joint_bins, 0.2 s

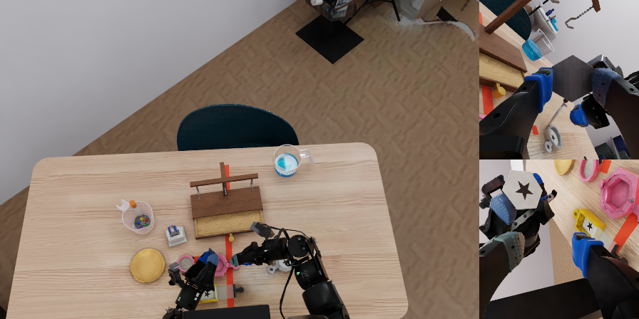R joints 17 26 -21 71 89 20 -71, 232 -25 143, -11 90 -41, 18 -39 -90, 46. L joints 9 -18 32 69 -54 -41 -33, 245 50 150, 86 -50 11, -36 -44 82, 38. Camera -29 -26 1299, 44 -2 -90, -6 -100 -1

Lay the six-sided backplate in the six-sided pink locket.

126 119 144 129 128 98 118 123 108 115 186 112 126 119 58 88
